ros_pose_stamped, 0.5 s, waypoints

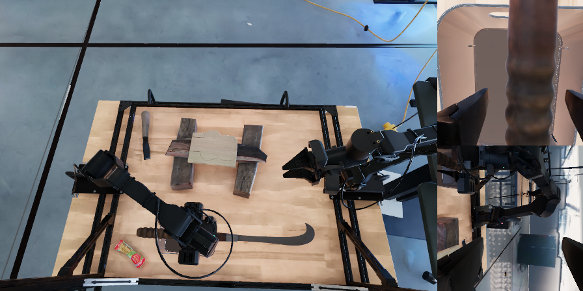R -71 -150 374, -20 95 -24, 0 24 97, 60. L -213 107 102, -2 -13 -99, -100 3 2, 59. Camera -302 25 1027, 42 1 -91, 2 -100 0
right_pose: {position: {x: -0.0713, y: -0.1497, z: 0.3735}, orientation: {x: 0.062, y: -0.783, z: -0.613, w: 0.079}}
right_gripper: {position: 0.0595}
left_pose: {position: {x: -0.2126, y: 0.1072, z: 0.1016}, orientation: {x: 0.694, y: -0.717, z: 0.038, w: 0.053}}
left_gripper: {position: 0.0589}

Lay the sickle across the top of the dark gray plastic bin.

right_pose: {position: {x: -0.0715, y: -0.1495, z: 0.3742}, orientation: {x: 0.063, y: -0.784, z: -0.612, w: 0.080}}
right_gripper: {position: 0.0596}
left_pose: {position: {x: -0.2083, y: 0.1167, z: 0.1522}, orientation: {x: 0.693, y: -0.718, z: 0.041, w: 0.050}}
left_gripper: {position: 0.0596}
